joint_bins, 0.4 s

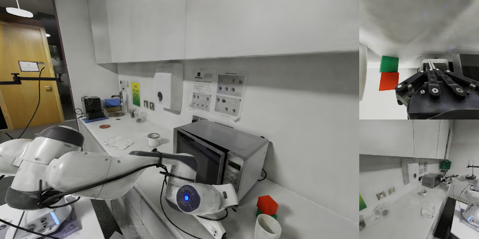R joints 89 -64 -123 -89 6 163 -73, 611 -570 43, 82 0 -57, 0 100 0, 0. Camera 97 -789 571, 64 71 -31, 75 -66 3

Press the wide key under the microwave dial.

125 127 130 126 127 128 124 1
